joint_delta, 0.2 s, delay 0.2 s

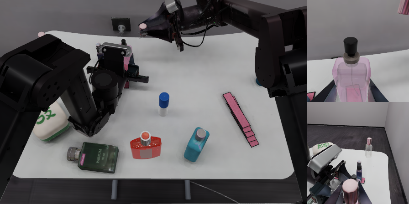R joints 17 155 122 -21 -80 -54, 492 12 137, -17 98 -12, 98 18 0, 18. L joints -31 148 58 82 -20 -2, 477 70 38, 96 -21 -18, -21 -98 0, 39. Camera -5 -5 691, 45 -1 -89, 0 -100 1

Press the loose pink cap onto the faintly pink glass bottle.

R511498495533509537488 L500500500500500500488
